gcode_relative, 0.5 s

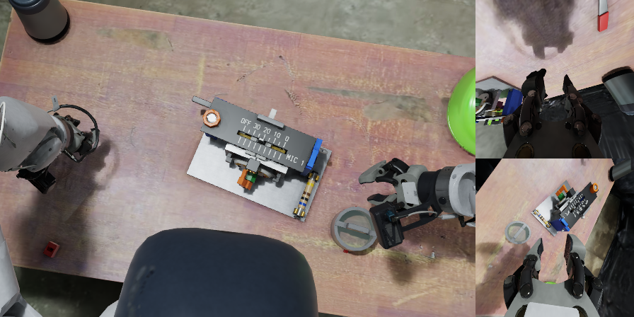R 329 -231 244, 0 69 -73, 78 46 43, 43. L 376 343 91, 25 -9 -96, 54 84 7, 30. Camera 181 -15 1303, 15 2 -99, 15 -99 0

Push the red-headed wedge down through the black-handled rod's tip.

T1 G91 G1 X0.0 Y0.0 Z0.0 A0.0 B0.0 C0.0 S41.4
T2 G91 G1 X-11.1 Y51.7 Z-18.0 A-2.6 B-1.9 C11.9 S29.1
